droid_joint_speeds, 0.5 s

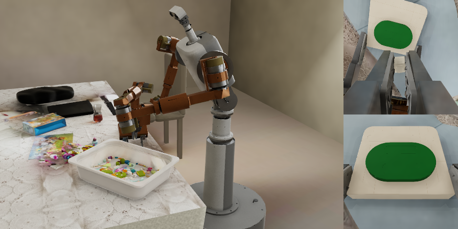R joints 135 -87 -100 -90 59 75 -63, 496 -5 21, -1 82 -57, 100 1 0, 63. L joints -17 81 2 -105 -71 80 141, 503 20 95, 3 -11 -99, 97 26 0, 6. Base. Camera 726 1807 871, -22 -91 -34, -97 23 0

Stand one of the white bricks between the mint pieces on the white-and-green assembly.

[0.00, 0.00, 0.00, 0.00, 0.00, 0.00, 0.00, 0.32, 0.10, 0.10, 0.11, 0.05, 0.12, -0.08, 0.08, 0.94, 0.000, 0.000, 0.000]
